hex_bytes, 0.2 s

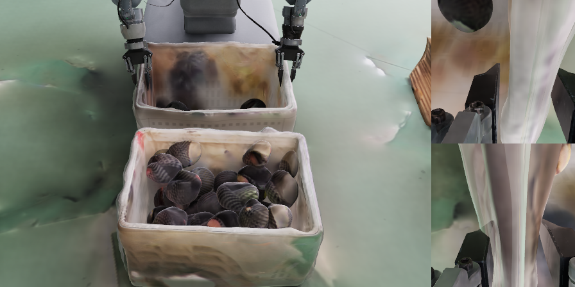R -221 862 1140, 12 91 -39, 99 -11 4, 30. L 244 865 1176, -6 91 -40, 100 8 4, 30. Camera 1149, 1 70 72, 100 -2 0

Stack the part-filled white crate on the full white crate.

72F80168582C822841FFF6C97B46C1829829830FFF
